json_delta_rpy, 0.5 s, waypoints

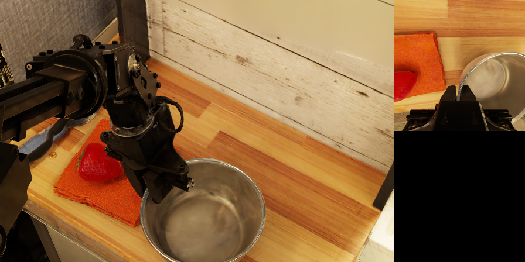R 271 42 65, 0 -19 -98, -2 -98 19, 4. Camera 23 -159 607, 49 30 -82, 53 -85 0

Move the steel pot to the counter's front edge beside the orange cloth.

{"arm": {"position": {"x": -2.1, "y": -0.7, "z": -22.0}, "rotation": {"roll": -0.1, "pitch": 0.7, "yaw": 0.8}, "grip": 0.00}}
